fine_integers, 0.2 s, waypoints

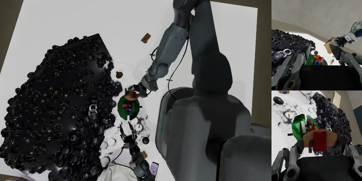R 290 -150 261, 50 54 -68, 82 -4 57, 84. L 299 38 322, 51 -86 3, -81 -47 34, 62. Camera 246 -89 1187, 2 -12 -99, -99 -16 0
28961,-15037,26113,18620,21621,12511,8413,29860,3781,32237,16196,-5780,13565,6219

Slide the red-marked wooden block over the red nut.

29798,-12191,27278,16281,22407,12911,4366,30077,4041,32925,16146,-5283,13660,6317
